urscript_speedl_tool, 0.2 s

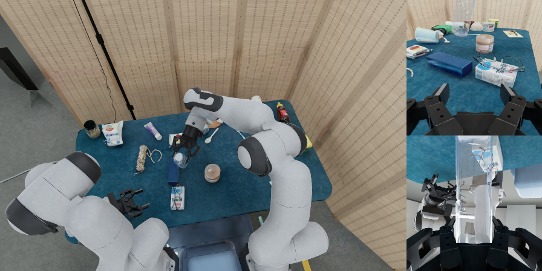R -123 933 520, -40 44 -80, 91 13 -38, 46. L -303 1077 387, 81 32 50, 53 0 -85, 74. Camera 1161, -2 82 57, 100 2 0

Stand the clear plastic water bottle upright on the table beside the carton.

speedl(in_tool([-0.030, -0.243, 0.097, 0.64, -0.51, 0.46]), a=5) # right
rq_move(237) # right
speedl(in_tool([0.000, 0.002, 0.003, -0.01, 0.04, 0.01]), a=5) # left
rq_move(33) # left
